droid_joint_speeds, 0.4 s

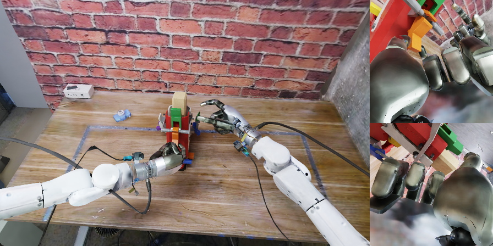R joints -34 -45 -34 -97 38 -2 7, 634 -45 280, 11 99 0, -98 10 19, 70, tips -9 -121 249, -6 -204 250, 12 -136 156, 36 -137 150, 50 -146 133. L joints 3 67 90 -118 134 7 1, 567 48 180, 99 -8 -8, -8 -100 2, 19, tips -39 156 226, -39 187 225, -16 150 130, 6 152 125, 21 163 111. Camera 35 -25 880, 68 4 -74, 7 -100 0

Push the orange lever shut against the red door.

[0.00, 0.00, 0.00, 0.00, 0.00, 0.00, 0.00, 0.25, 0.000, 0.000, 0.000, 0.000, 0.000, 0.000, 0.000, 0.000, 0.000, 0.000, 0.000, 0.000, 0.000, 0.000, 0.000, 0.09, -0.06, 0.01, 0.14, 0.20, 0.22, -0.06, 0.98, 0.000, 0.000, 0.000, 0.000, 0.000, 0.000, 0.000, 0.000, 0.000, 0.000, 0.000, 0.000, 0.000, 0.000, 0.000]
